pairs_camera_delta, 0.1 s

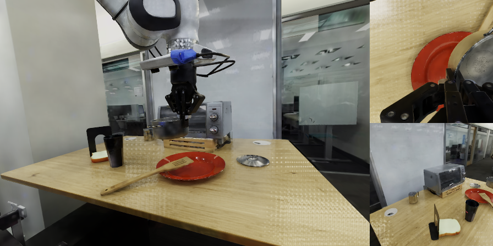R -2 1 449, 1 98 18, -78 -11 62, 6. Camera 250, -7 -99 -13

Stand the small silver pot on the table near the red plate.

position x=+25 y=+0 z=-38 rotation rx=+0.4 ry=-1.7 rz=+1.5 grip=-6
